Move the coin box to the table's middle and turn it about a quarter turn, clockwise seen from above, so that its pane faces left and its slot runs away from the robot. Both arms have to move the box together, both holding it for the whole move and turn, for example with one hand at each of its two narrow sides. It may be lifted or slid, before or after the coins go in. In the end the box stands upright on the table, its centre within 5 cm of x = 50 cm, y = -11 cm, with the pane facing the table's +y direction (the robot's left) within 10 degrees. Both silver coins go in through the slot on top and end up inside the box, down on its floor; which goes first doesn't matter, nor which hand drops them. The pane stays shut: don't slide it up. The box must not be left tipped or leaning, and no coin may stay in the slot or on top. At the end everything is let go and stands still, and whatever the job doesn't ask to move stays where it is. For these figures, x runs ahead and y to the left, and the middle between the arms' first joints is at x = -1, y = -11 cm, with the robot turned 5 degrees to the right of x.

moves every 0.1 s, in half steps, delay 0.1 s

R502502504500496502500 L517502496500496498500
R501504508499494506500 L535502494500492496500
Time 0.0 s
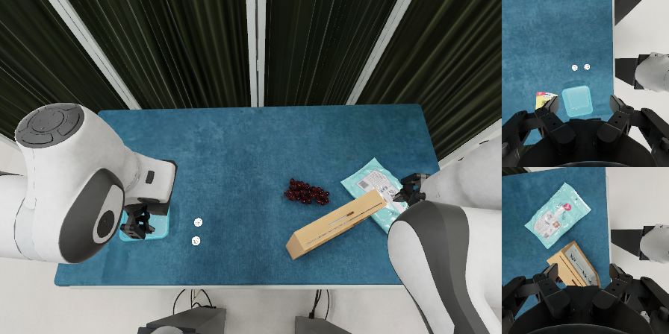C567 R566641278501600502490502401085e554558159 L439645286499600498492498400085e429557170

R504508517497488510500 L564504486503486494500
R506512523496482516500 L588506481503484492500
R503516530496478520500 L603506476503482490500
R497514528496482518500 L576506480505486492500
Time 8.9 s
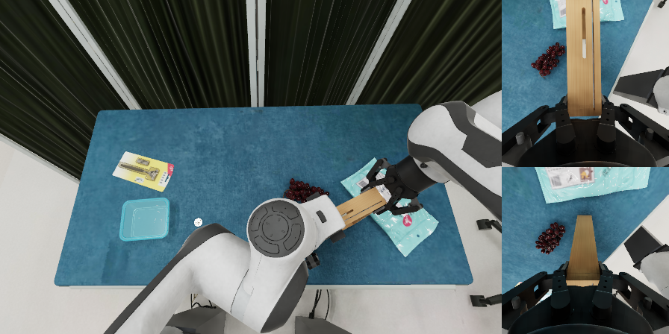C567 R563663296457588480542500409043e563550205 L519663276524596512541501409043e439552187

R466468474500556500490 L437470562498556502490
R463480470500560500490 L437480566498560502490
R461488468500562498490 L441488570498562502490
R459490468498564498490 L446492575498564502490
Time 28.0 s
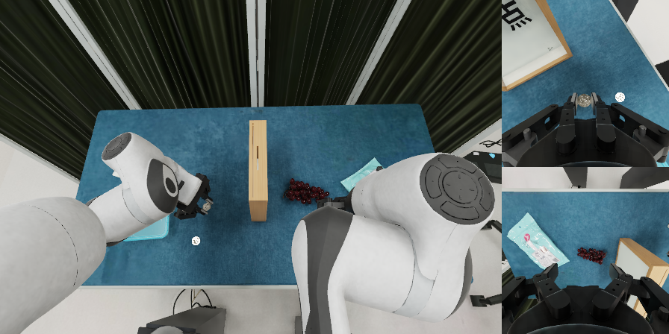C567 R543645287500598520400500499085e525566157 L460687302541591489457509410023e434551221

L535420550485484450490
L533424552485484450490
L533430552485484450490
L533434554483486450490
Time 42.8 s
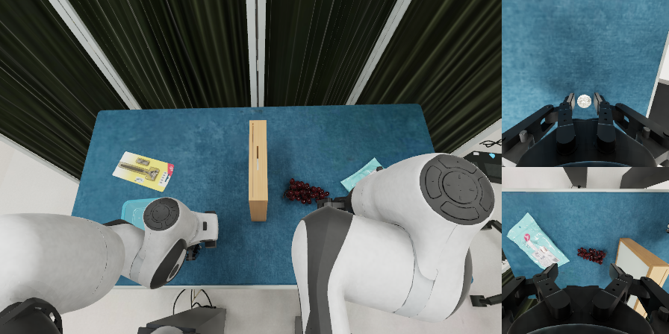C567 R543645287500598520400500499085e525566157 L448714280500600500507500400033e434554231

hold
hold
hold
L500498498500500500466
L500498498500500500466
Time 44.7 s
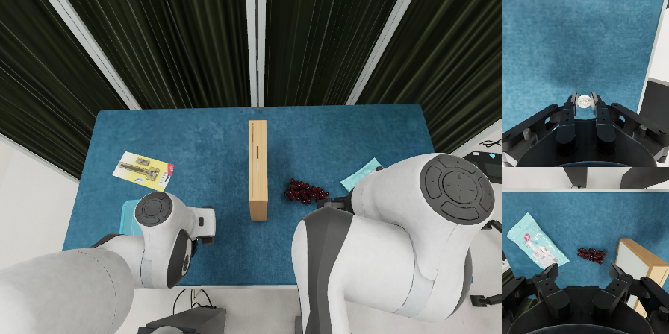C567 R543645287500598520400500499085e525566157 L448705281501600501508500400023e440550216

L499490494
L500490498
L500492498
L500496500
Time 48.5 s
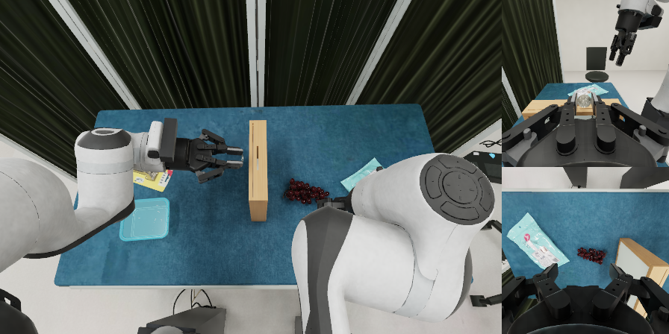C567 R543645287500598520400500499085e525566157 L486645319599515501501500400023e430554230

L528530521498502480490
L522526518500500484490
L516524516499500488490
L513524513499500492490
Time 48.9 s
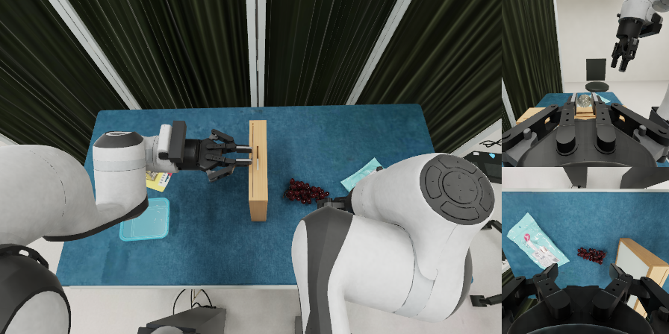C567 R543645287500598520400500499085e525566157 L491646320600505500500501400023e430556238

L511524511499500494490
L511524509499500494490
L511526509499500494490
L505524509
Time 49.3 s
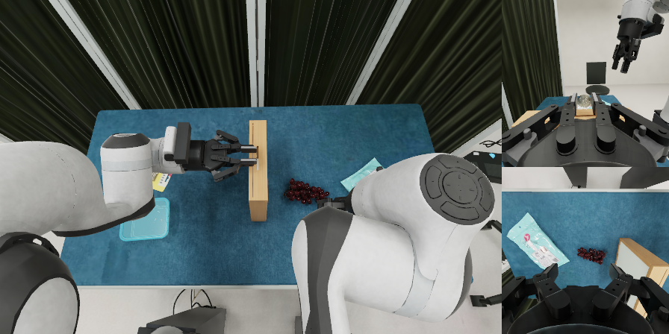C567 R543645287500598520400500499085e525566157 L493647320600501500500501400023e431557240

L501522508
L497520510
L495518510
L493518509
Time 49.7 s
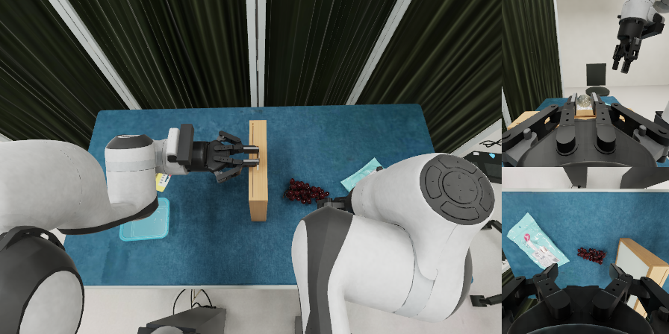C567 R543645287500598520400500499085e525566157 L494648320600500500500501400023e431558242

L493518507
L493516507
L493512505
L494508503
L494502501
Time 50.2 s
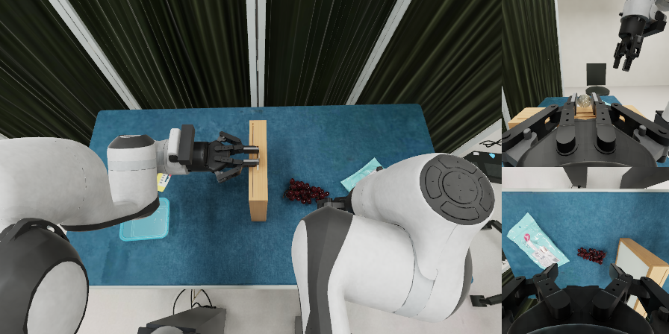C567 R543645287500598520400500499085e525566157 L494650321600500500500500400023e431559243

L494498499
L496496498
L498496498
L498496496
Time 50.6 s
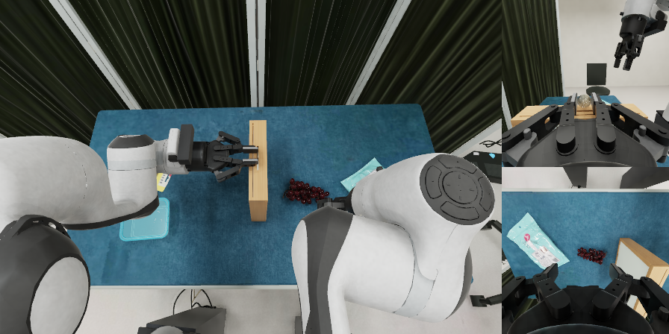C567 R543645287500598520400500499085e525566157 L493650322600500500500501400023e431559244

L500498496
L500498496
L500498496
L500498496
L500498496
L500498496
L500502496
L500508496
L500510496
L500512496
L500514496
L500518496
L500520496
L500522496
L500520498
L500520498
L500516498
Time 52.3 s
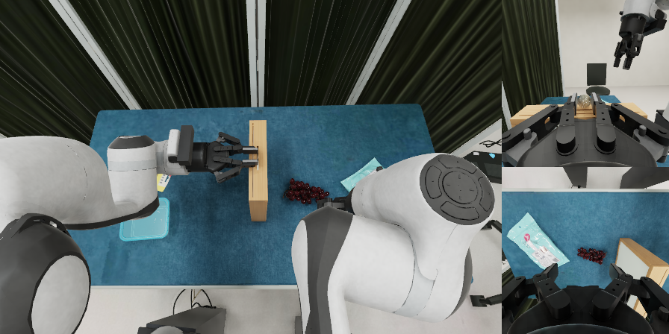C567 R543645287500598520400500499085e525566157 L493651321600500500500501400023e431560244

L500516498
L500514498
L500514498
L500514500
L500512500
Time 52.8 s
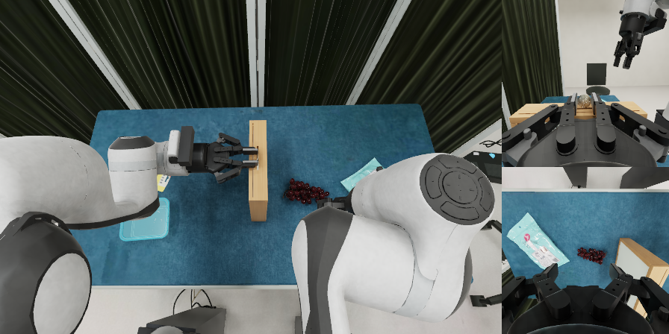C567 R543645287500598520400500499085e525566157 L493652321600500500500500400023e431560245

L500506500
hold
hold
hold
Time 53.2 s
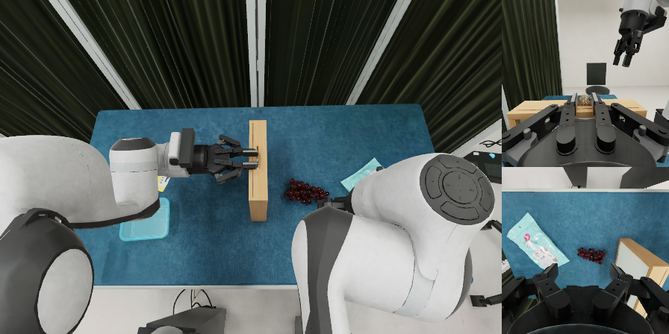C567 R543645287500598520400500499085e525566157 L493653321600500500500500400023e431560246

hold
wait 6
L500500500498500500522
L500500500498500500522
L500500500498500500522
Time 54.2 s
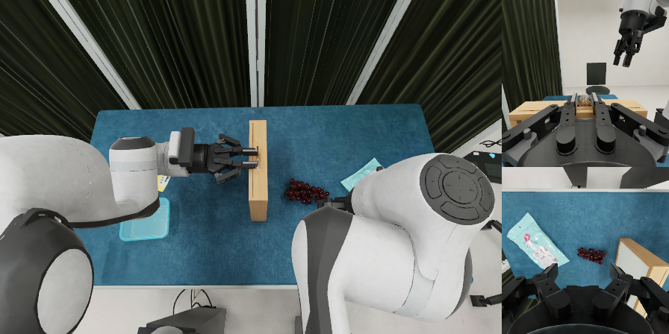C567 R543645287500598520400500499085e525566157 L493653321600500500500500400031e431560246

L500500500498500500514
L500500500498500500505
hold
hold
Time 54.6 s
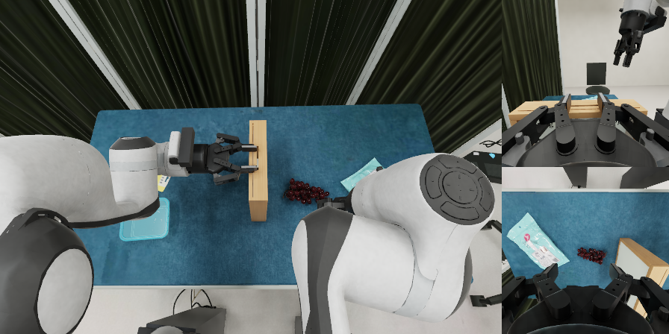C567 R543645287500598520400500499085e525566157 L493653321600500500500500400045e431560246

hold
hold
hold
hold
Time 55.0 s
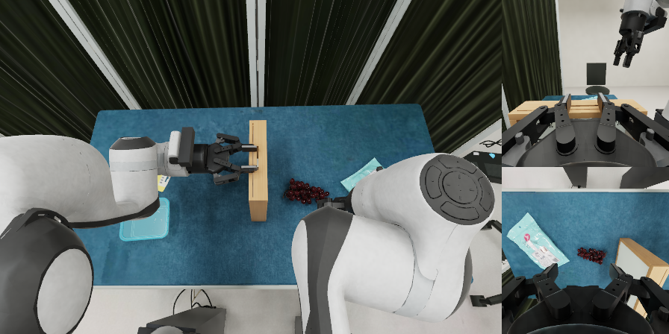C567 R543645287500598520400500499085e525566157 L493653321600500500500500400045e431560246

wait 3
L500492500
L500486500
L496470500
L490456499
L466446499
L442442496502500502500
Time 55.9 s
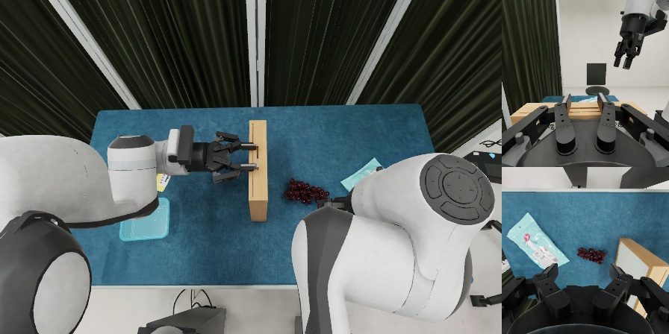C567 R543645287500598520400500499085e525566157 L492650322600501500500499400045e430559244

L424450496501500512540
L414460497502500522540
L420472498501500534537
L430484501501498544527
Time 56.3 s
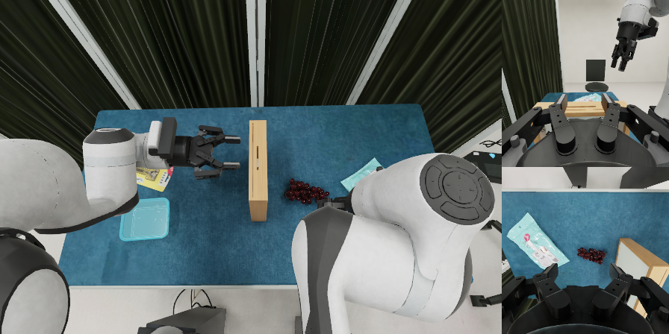C567 R543645287500598520400500499085e525566157 L481646322600509499499499400067e428556237

L437492504501498550518
L441494504503498553509
L443496504503498553500
L447498505503498549500
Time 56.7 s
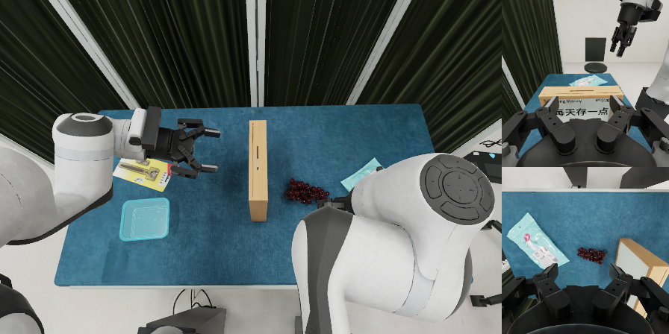C567 R543645287500598520400500499085e525566157 L471646323594535498498499400085e428553229

L458498502502498538500
L468498501501498532500
L474500501501498526500
L480502502502498522500
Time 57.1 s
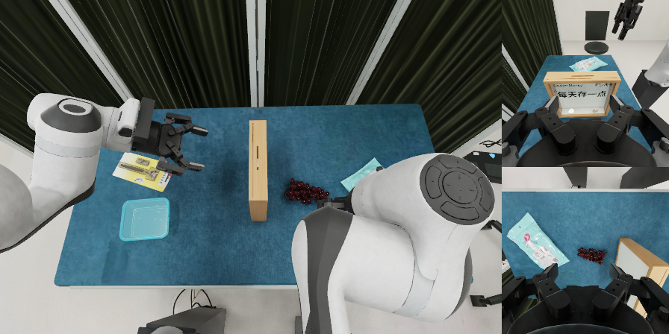C567 R543645287500598520400500499085e525566157 L464646323586551499499499400085e429551223

L484500502502498520500
L488500501502498518500
L490498501502498518500
L490498501502498518500
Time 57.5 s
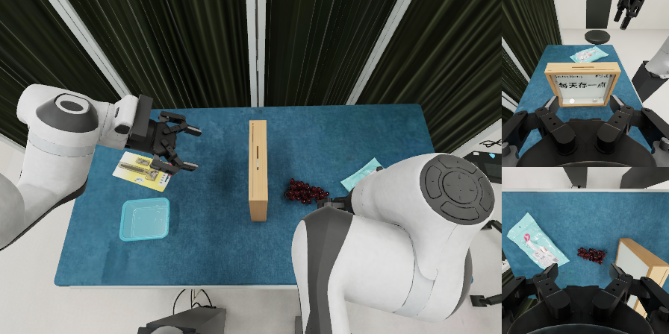C567 R543645287500598520400500499085e525566157 L460647323581559499499499400085e429551221

L496496502501500514500
L500496500501500510500
L506496501
L508498501
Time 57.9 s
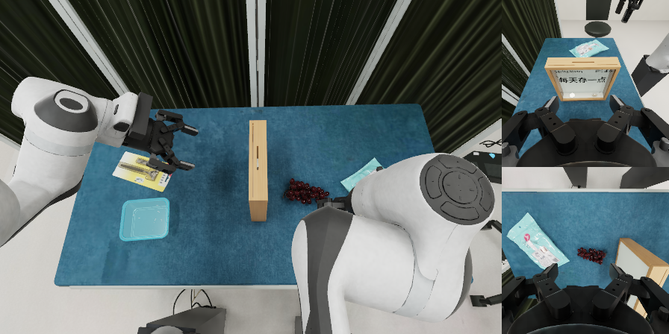C567 R543645287500598520400500499085e525566157 L458646324577563499499499400085e429551220

L508498499
L508498499
L506498499
L504498496
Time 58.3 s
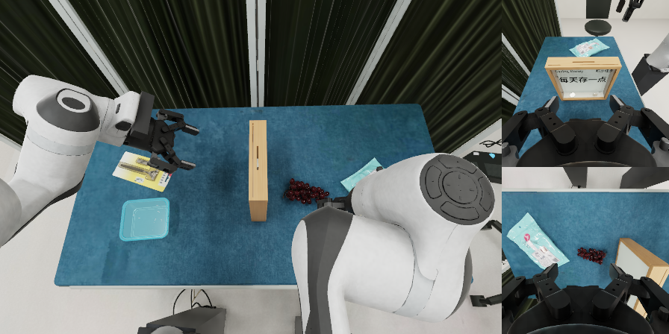C567 R543645287500598520400500499085e525566157 L460646324577564499499500400085e429551219

hold
L496500496
L496502496
L496502496
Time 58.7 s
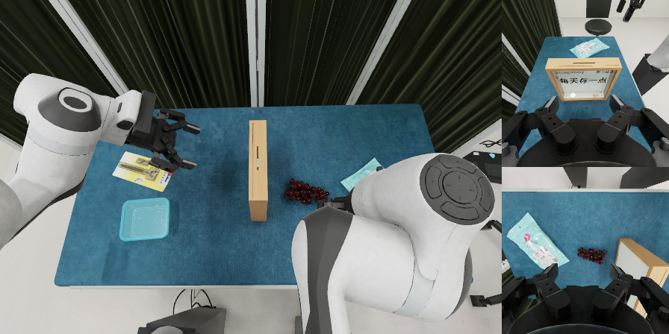C567 R543645287500598520400500499085e525566157 L460646324576565500500500400085e429551219

L500502496
hold
hold
hold
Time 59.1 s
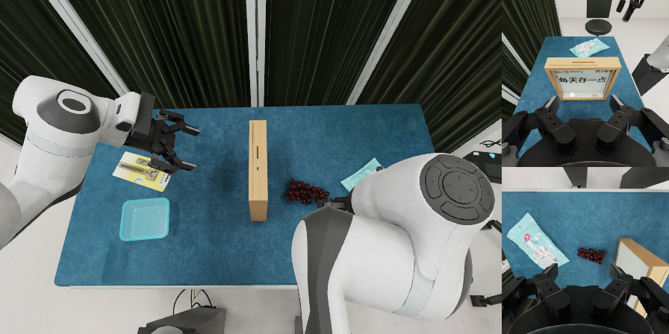C567 R543645287500598520400500499085e525566157 L460646323576564499500500400085e429551219

hold
hold
hold
hold
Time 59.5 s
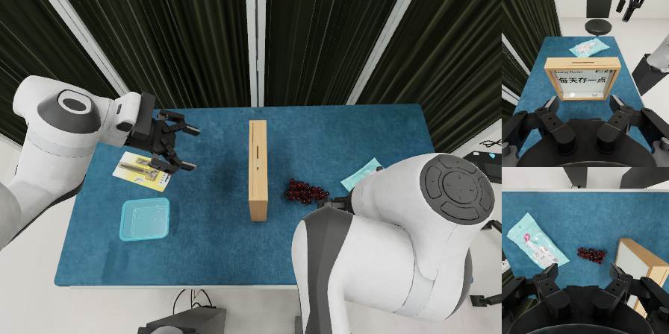C567 R543645287500598520400500499085e525566157 L460646323576564499500500400085e429551218

hold
hold
hold
hold
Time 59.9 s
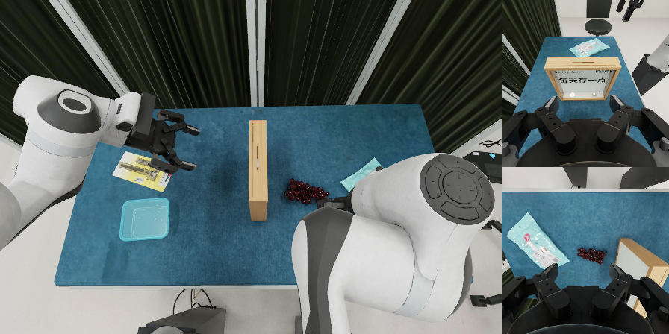C567 R543645287500598520400500499085e525566157 L460646323576564499500500400085e429551218

hold
hold
hold
hold
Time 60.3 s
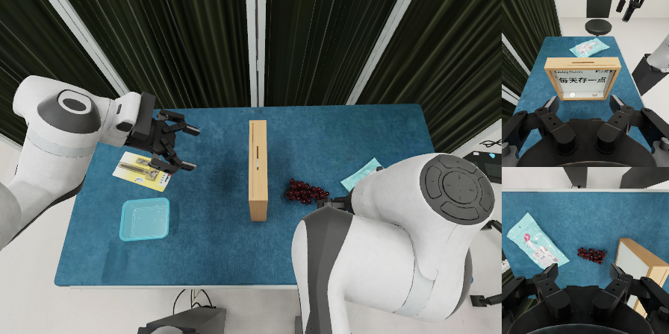C567 R543645287500598520400500499085e525566157 L460646323576564499500500400085e429551218

done
